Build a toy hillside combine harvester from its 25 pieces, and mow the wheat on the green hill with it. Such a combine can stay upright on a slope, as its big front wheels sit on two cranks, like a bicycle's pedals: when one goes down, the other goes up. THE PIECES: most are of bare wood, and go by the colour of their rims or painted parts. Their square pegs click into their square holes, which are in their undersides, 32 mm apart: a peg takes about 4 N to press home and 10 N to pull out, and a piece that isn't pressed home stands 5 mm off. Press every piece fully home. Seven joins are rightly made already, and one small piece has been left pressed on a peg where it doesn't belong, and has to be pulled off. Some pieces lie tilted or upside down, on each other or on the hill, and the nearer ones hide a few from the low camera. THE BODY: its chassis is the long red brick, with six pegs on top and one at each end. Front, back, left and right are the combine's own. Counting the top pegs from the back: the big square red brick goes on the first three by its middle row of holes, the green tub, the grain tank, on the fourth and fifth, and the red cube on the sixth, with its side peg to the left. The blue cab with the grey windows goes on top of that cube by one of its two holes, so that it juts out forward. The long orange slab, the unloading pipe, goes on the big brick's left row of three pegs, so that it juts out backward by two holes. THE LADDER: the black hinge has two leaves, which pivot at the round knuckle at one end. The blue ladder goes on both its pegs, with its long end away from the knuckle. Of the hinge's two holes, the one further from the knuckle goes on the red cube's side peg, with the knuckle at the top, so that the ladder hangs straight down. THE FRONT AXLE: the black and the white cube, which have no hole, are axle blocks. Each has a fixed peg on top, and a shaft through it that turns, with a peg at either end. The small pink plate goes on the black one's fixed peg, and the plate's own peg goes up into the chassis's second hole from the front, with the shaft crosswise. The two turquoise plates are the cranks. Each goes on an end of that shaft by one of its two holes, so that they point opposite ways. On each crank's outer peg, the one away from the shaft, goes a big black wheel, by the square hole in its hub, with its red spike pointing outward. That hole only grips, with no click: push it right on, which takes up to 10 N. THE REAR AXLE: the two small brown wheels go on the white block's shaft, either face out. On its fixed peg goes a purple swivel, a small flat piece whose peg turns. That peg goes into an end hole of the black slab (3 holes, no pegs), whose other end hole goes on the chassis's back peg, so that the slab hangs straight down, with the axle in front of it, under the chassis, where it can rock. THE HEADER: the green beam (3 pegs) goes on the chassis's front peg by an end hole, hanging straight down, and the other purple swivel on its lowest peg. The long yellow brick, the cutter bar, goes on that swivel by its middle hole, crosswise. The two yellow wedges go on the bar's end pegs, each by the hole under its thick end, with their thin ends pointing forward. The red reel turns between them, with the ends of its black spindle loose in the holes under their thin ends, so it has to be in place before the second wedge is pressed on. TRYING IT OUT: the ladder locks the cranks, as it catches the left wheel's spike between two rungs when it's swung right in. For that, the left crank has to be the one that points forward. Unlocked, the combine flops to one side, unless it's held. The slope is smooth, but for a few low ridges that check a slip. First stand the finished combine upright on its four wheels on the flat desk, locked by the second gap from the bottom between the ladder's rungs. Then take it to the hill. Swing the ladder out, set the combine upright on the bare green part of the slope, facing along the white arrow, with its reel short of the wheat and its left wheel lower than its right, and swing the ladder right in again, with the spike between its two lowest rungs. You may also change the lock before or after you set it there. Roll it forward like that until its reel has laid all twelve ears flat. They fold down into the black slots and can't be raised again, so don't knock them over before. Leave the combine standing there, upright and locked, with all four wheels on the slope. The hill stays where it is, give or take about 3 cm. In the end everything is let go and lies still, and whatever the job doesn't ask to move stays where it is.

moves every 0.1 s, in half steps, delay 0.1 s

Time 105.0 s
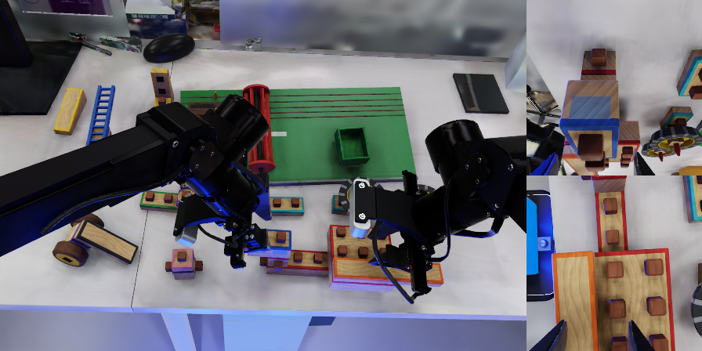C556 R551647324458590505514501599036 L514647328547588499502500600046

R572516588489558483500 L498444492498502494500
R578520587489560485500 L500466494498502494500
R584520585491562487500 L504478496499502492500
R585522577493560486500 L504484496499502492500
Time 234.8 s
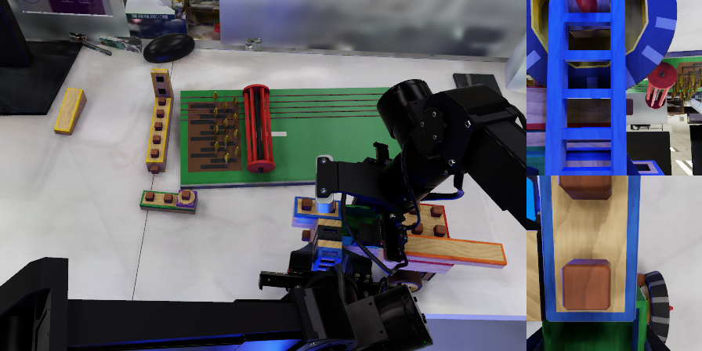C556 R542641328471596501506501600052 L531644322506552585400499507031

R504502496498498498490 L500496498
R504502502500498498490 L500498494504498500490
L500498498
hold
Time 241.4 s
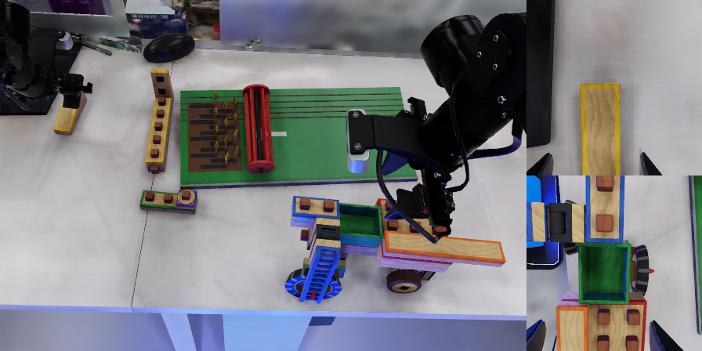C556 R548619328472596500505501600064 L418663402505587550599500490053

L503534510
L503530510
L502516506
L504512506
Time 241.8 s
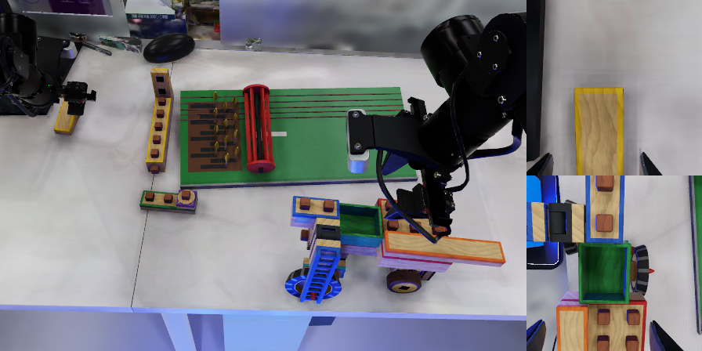C556 R548619328472596500505501600064 L418669404505587549599500490053

L504514506
L504518506
L502518504
L502510502
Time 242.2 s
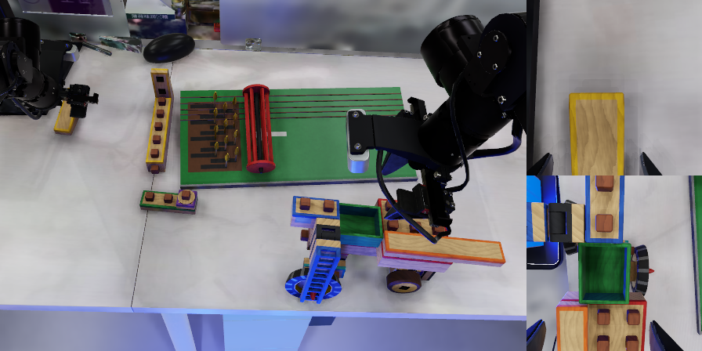C556 R548619328472596500505501600064 L418672404505587549599500490053

L502510504
L502512504
L502510504
L502504502
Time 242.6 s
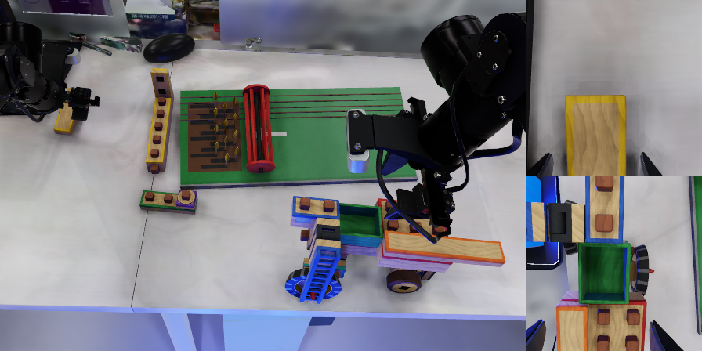C556 R548619328472596500505501600064 L418674405505587549599500490053

L504500502502500500460
L504500502502500500460
L504498500500500500460
L502494502500502500470
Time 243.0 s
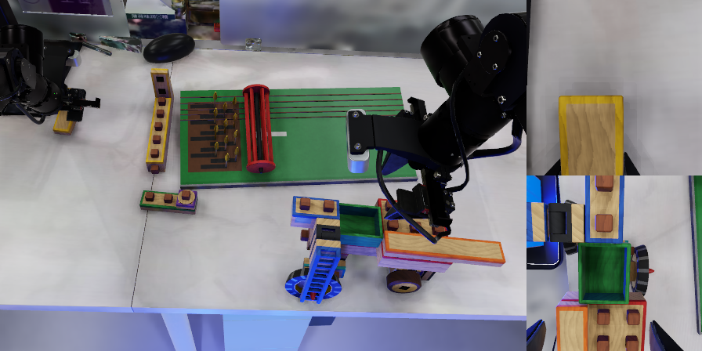C556 R548619328472596500505501600064 L418675405506587549599499490031

L502496502500502500470
L502498500500500500470
hold
hold
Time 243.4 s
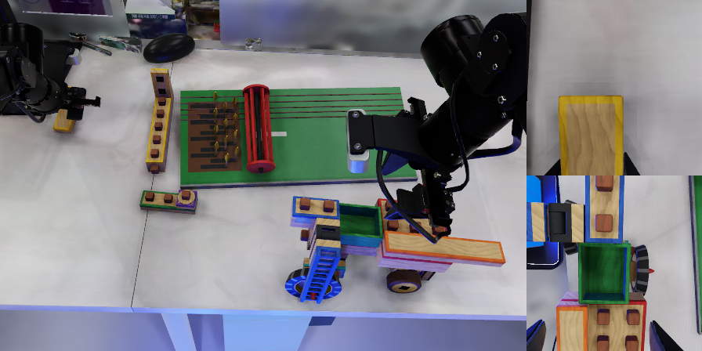C556 R548619328472596500505501600064 L418674405506587550599499490031

hold
hold
L498488498
L498476498
L499452486498512504490
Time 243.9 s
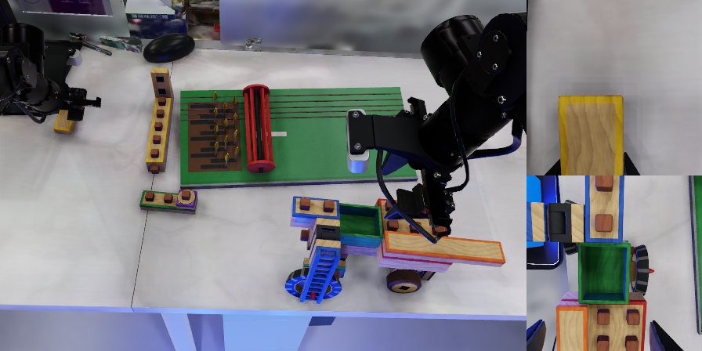C556 R548619328472596500505501600064 L418674405506587549599499490031

L499430478499524508490
L499418458495546510490
L500418444491560515490
L505424426489572515490
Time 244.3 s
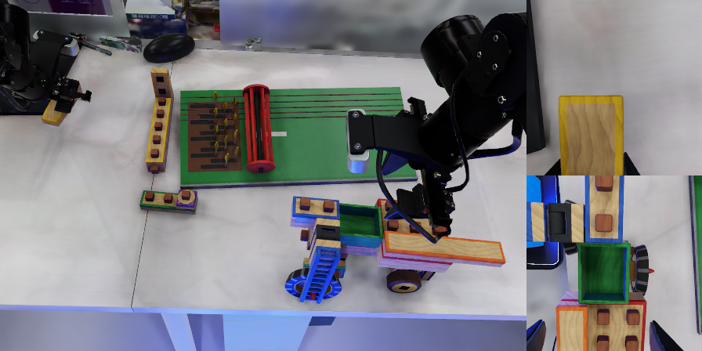C556 R548619328472596500505501600064 L418663400510589545596503472031

L511428417489580513490
L517450415492584506490
L519474415492584502490
L519520417494582496490
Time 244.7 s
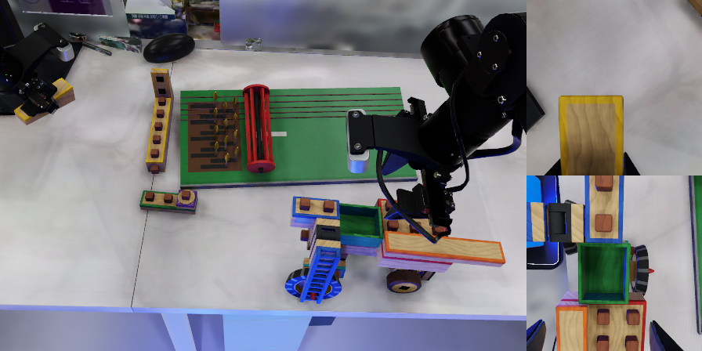C556 R548619328472596500505501600064 L419651386524592532572505431031

L521554419494582492490
L523570420497580488490
L525570422501580482490
L524562436505564482490
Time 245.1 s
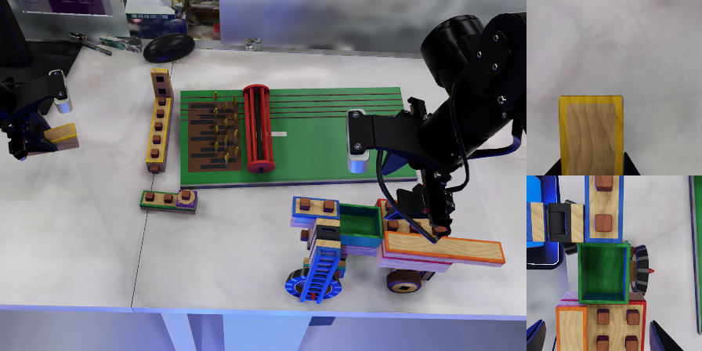C556 R548619328472596500505501600064 L421661371539591511531498405031

L521554451507548482490
L514542473505528488490
L509526491505514492490
L506514498502504494490
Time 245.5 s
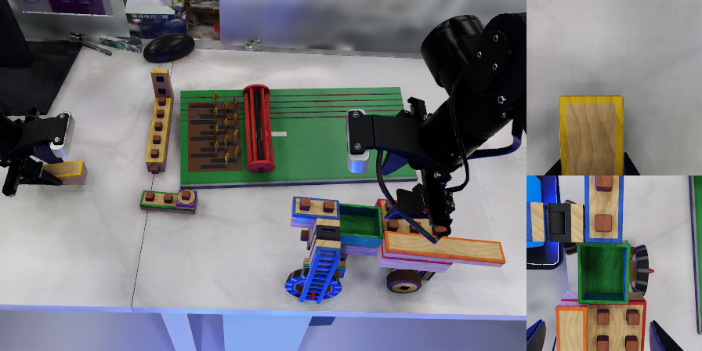C556 R548619328472596500505501600064 L423671363548588502505500400031

L506506496
L506502496
L506500496
L506500496
L506502496
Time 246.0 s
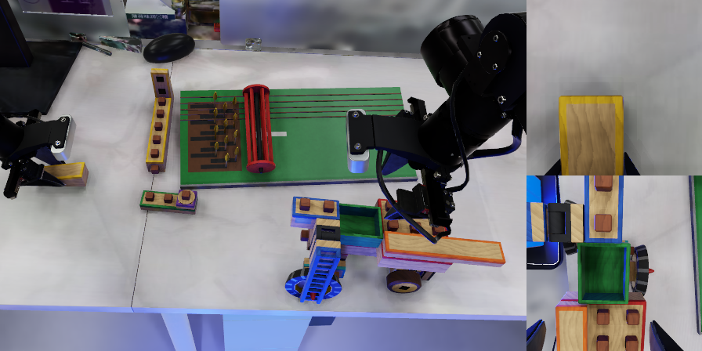C556 R548619328472596500505501600064 L423672363548587503504501400031

L504500496
L502500496
hold
hold
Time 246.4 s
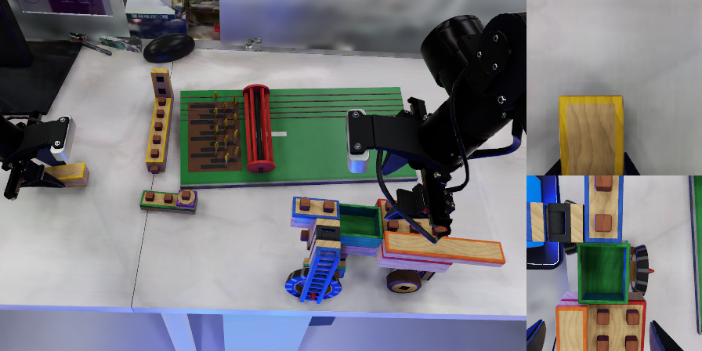C556 R548619328472596500505501600064 L424672363550587502504500400031

hold
L500506500
L500510500500500502490
L498514500
L498516502
L498512502
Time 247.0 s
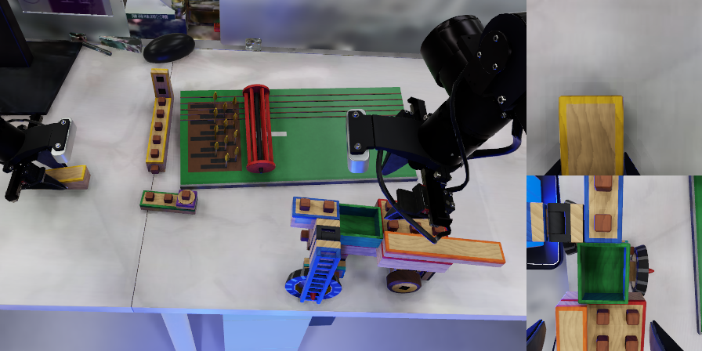C556 R548619328472596500505501600064 L424673363550586502504500400031

L498506502
L498502502500500504518
L498502502500500504518
L498502502500500504515
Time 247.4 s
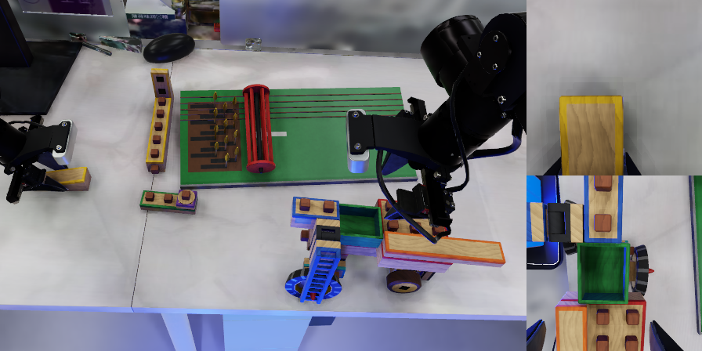C556 R548619328472596500505501600064 L424674363550586502504500400039

hold
hold
hold
hold
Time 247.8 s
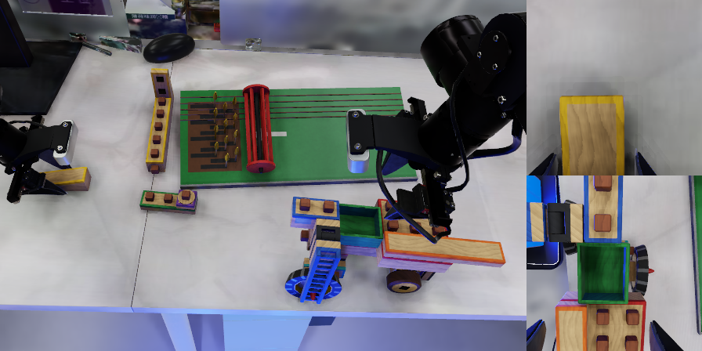C556 R548619328472596500505501600064 L424675363549587502503500400047

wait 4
L498490500
L494480500
L494460500498496502500
L492448501496492502500
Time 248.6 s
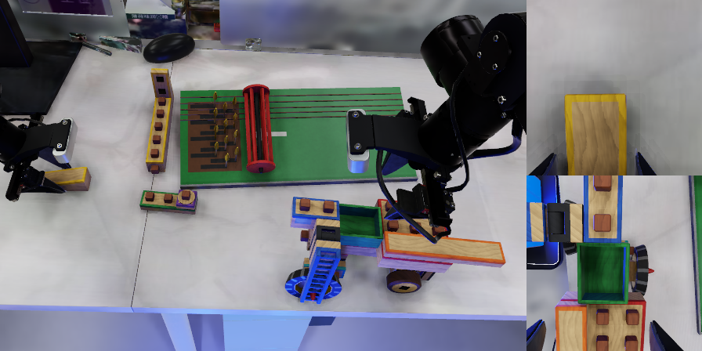C556 R548619328472596500505501600064 L424673363549587502504500400047

L501444510491478509492
L513450517485466515492
L528458526481450521495
L540462532479440523500
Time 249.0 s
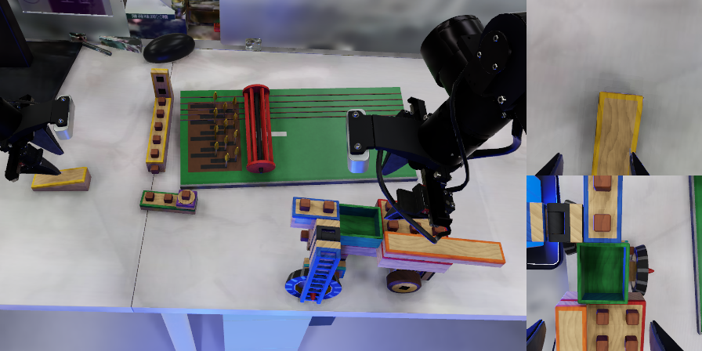C556 R548619328472596500505501600064 L424664366541591503519495402040

L542464535483430523500
L542466535487426521500
L544480537493424516500
L549488541499424514500
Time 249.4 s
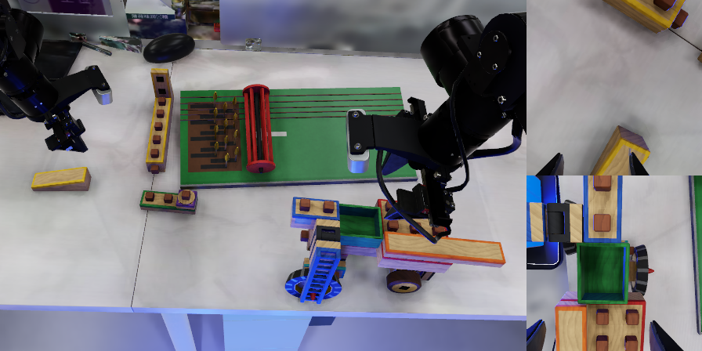C556 R548619328472596500505501600064 L434657373525597508556493418040

L557506545505424512500
L561512550510422507500
L567518548514422501500
L569518546518424499500
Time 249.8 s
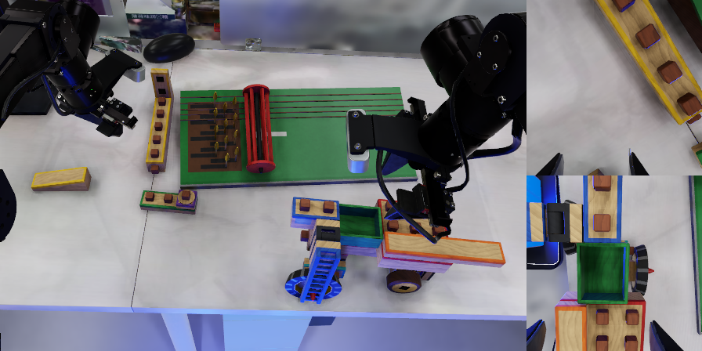C556 R548619328472596500505501600064 L447658380511598519587500450040

L565514542520428495500
L563510540522432493500
L546506529517448491500
L529504522514462493500
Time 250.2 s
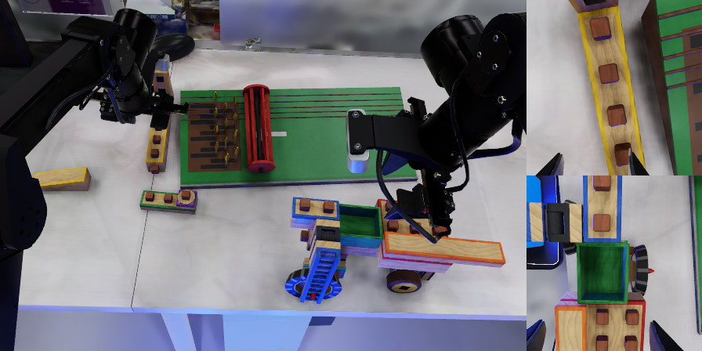C556 R548619328472596500505501600064 L461660386503595532599501489040

L509502515508478498500
L499502512506490500500
L497500508
L497498508
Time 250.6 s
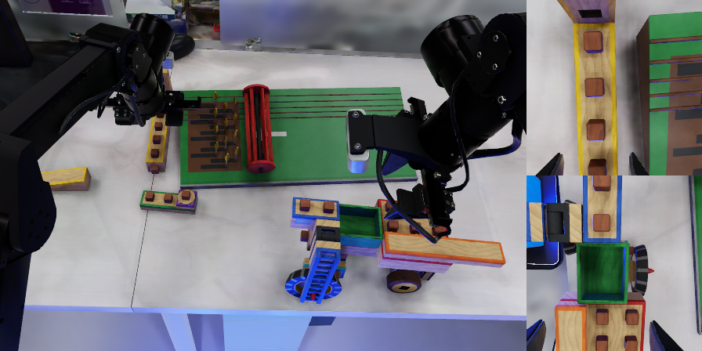C556 R548619328472596500505501600064 L464661387501594535600499501040

L496496506
L496496506
L496498506
L496498504
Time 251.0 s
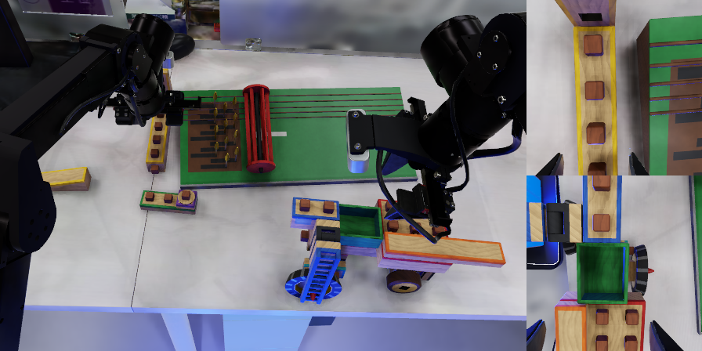C556 R548619328472596500505501600064 L464661388501593536600499501040

hold
hold
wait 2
L500510502
L500520504500498502500
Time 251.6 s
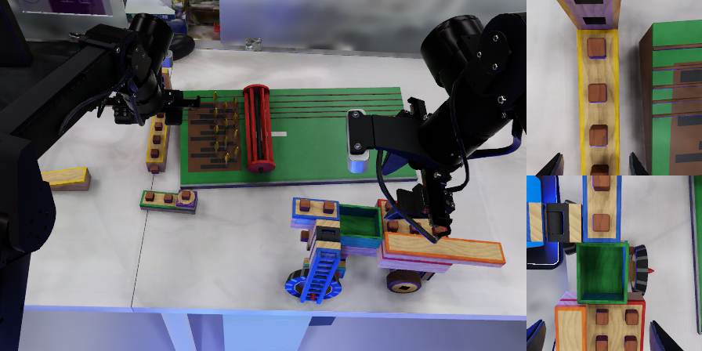C556 R548619328472596500505501600064 L463661389500593537600499501040

L500532506
L501538508
L502540506
L502526502
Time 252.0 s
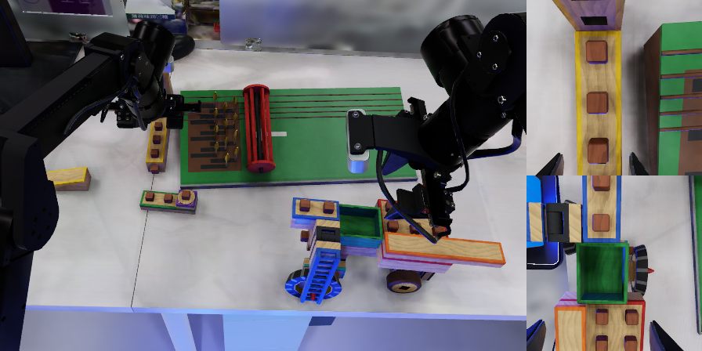C556 R548619328472596500505501600064 L463666390499593537600500502040

L500520502
L500520504
L500522504
L500524502
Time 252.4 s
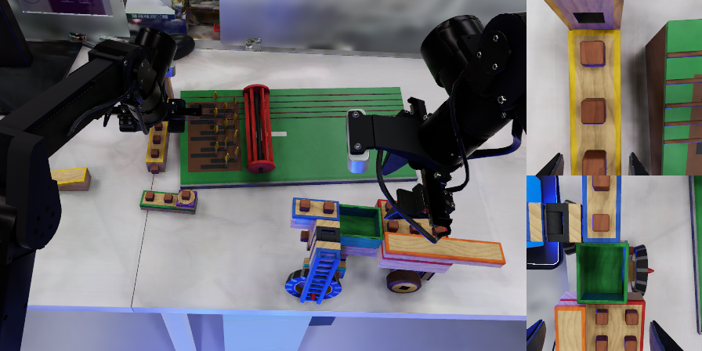C556 R548619328472596500505501600064 L463669391499593538600500502040

L500518500
L500518500
L500520500
L500518500
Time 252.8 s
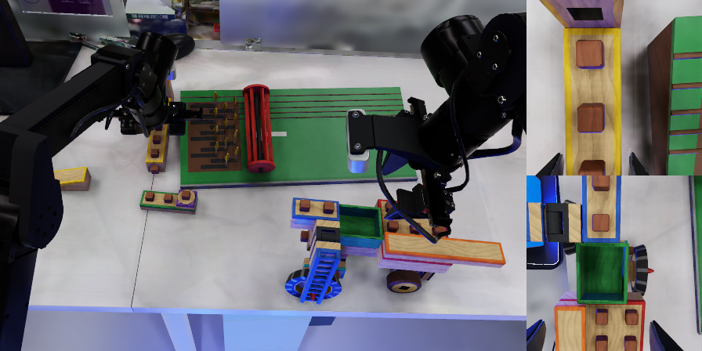C556 R548619328472596500505501600064 L464671391499593538600500502040

L500514500
L498508500
L498508498498500502460
L500508498498500502460
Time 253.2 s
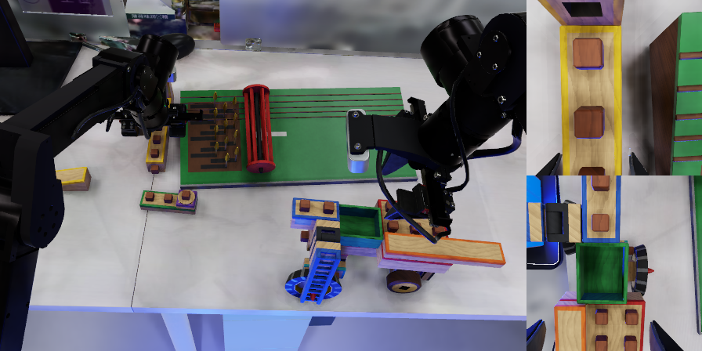C556 R548619328472596500505501600064 L463672391499593538600500502035

L500508498498500500470
L500506498498500500470
L500506498498500500470
L500506498
L500506498
L500504498
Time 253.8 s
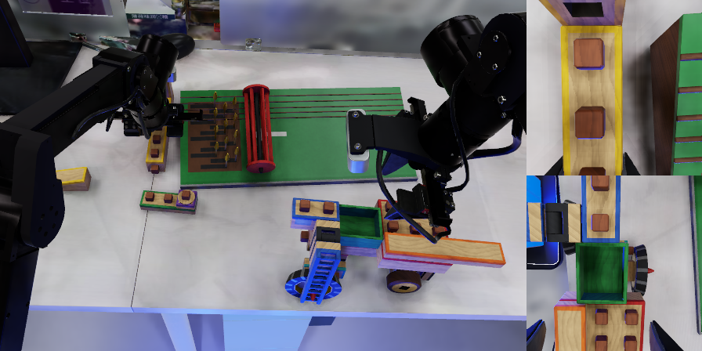C556 R548619328472596500505501600064 L463672391499593538600500503031

L500504498
L500504498
L500504498
L500504498
hold
L500494498
L500484496
L500460494
L501436492
L515418481502502500490
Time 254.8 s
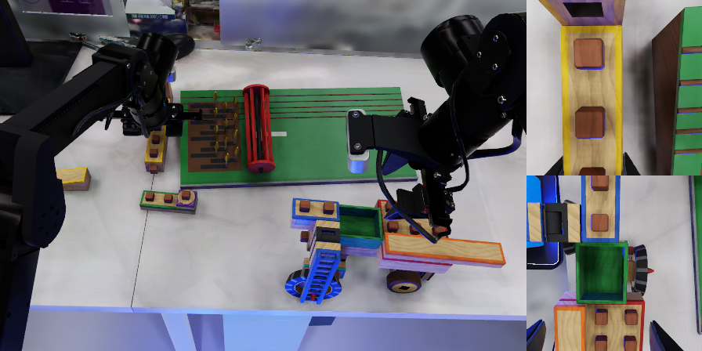C556 R548619328472596500505501600064 L463670390498594535600501503031

L528414470
L539428451506504498490
L545442445508504498490
L537458452506504498490
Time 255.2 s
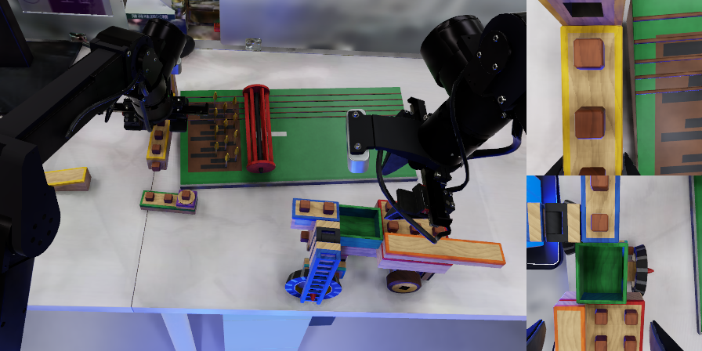C556 R548619328472596500505501600064 L468661383498594534600501501031

L535466450508504498490
L542468441508506494490
L550468439508508494490
L542474441508506494490
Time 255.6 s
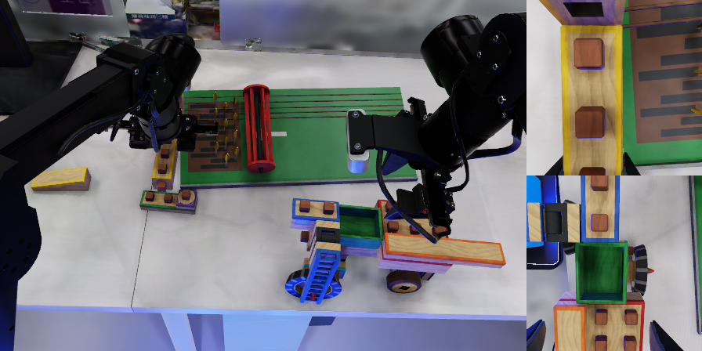C556 R548619328472596500505501600064 L473658371498594533600503498031

L525478448508502496490
L515480457510500497490
L514478471510500497490
L513482477510500495490
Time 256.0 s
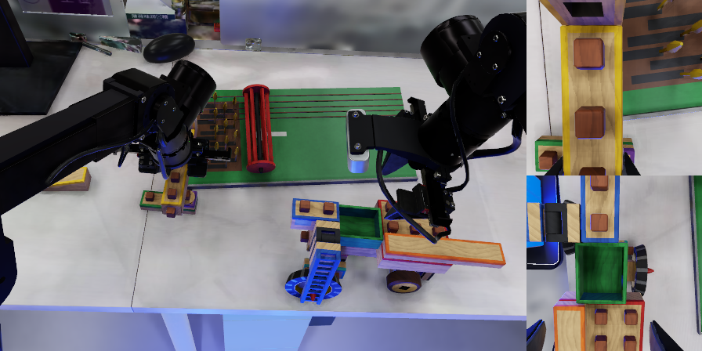C556 R548619328472596500505501600064 L477658359500594533600502495031

L509486483508500496490
L507486488508500498490
L507486492508500498490
L508484494508500498490
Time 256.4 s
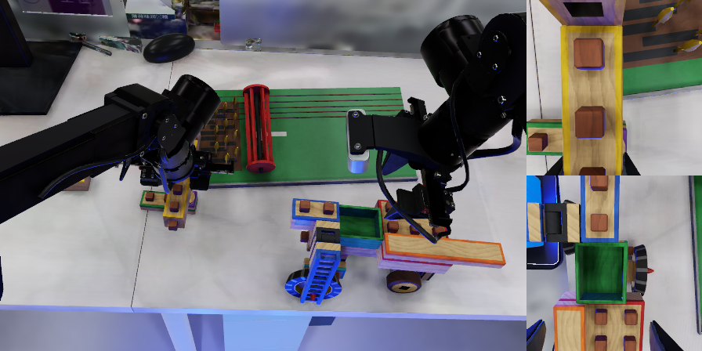C556 R548619328472596500505501600064 L479659355500594534600502494031

L506484496508500498490
L504488500508500498490
L504492502508500498490
L502490504508500498490
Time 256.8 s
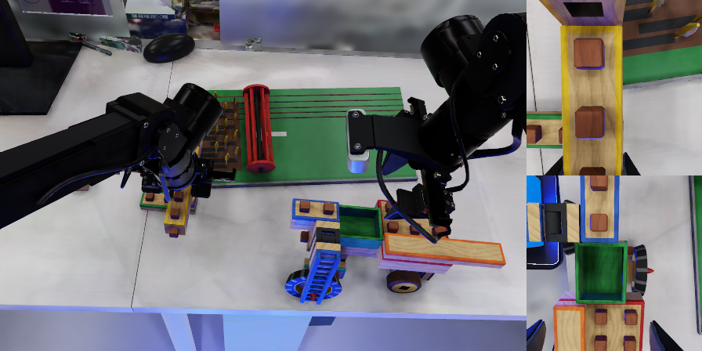C556 R548619328472596500505501600064 L479661353500594534600502494031

L502484506508500496490
L502482506508500496490
L504482506506500498490
L504482506506500498490
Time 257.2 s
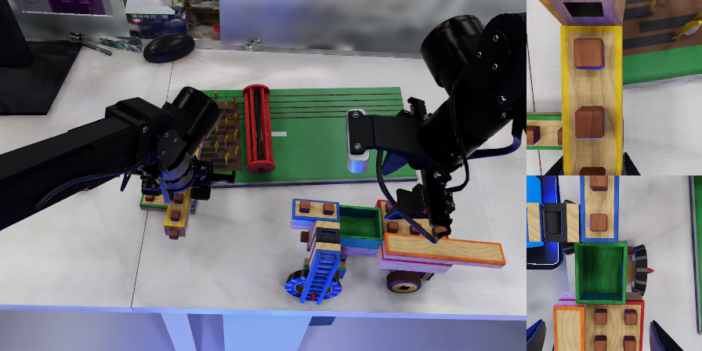C556 R548619328472596500505501600064 L479661352501594535600501494031

L502482506506500498490
L502484506
L502488504
L502494504
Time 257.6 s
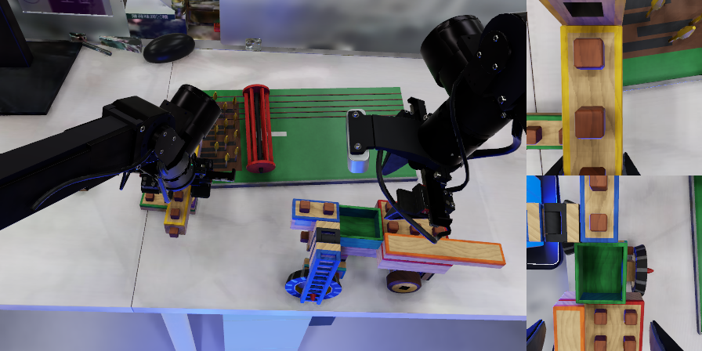C556 R548619328472596500505501600064 L479660353502593536600501494031

L502496502
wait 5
L500504502
L498506502
L498510502500500498490
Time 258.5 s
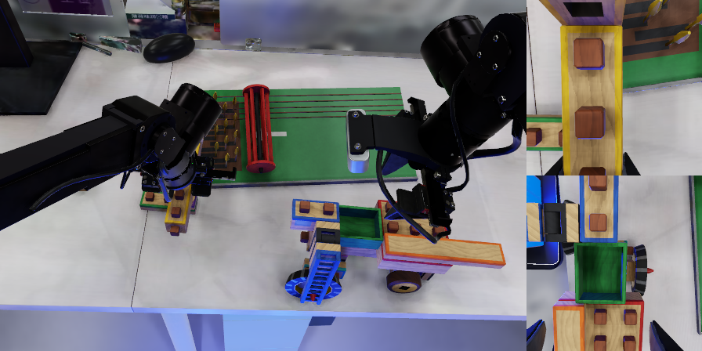C556 R548619328472596500505501600064 L480659353502593537600500494031

L498514500
L498518498
L498518498
L498516498
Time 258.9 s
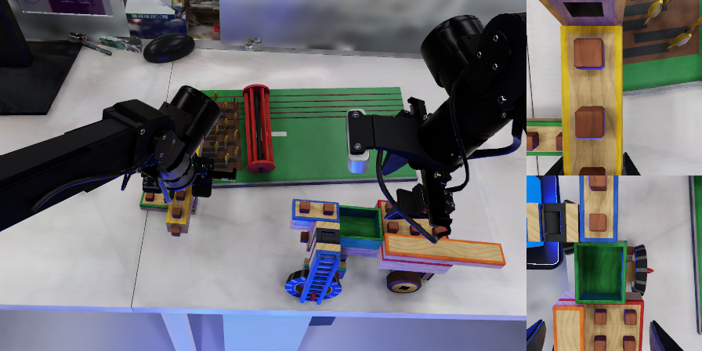C556 R548619328472596500505501600064 L480660354502592538600500494031

L500514496
L500512496
L500512496
L500510496
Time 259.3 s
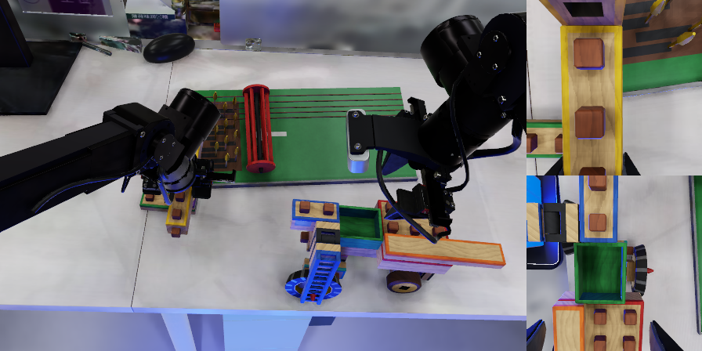C556 R548619328472596500505501600064 L480661354503592539600500494031

L500510496
L500508498
L500508498
L500506498
L500506498
L498506498
L498506498
L498504496
L496502494
L495502490
L495502488
L495504486
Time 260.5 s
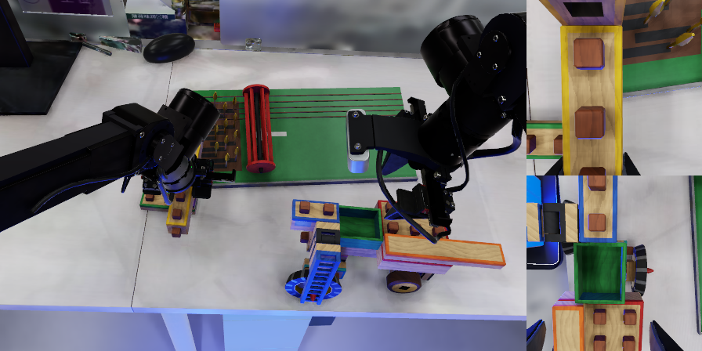C556 R548619328472596500505501600064 L480661354503592539600499494031

L495504484
L497504488
L499504490
L495504490
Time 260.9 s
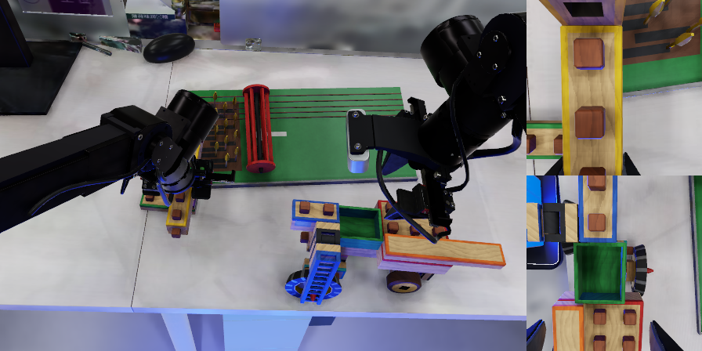C556 R548619328472596500505501600064 L480661354504592540600498494031

L492506493
L494508492
L498510494
L498510494
L498508494
L498508492
L498508492
L496508492
L496508492
L498508492
L498508492
L496502494
L496496496
L496490496
L498486494
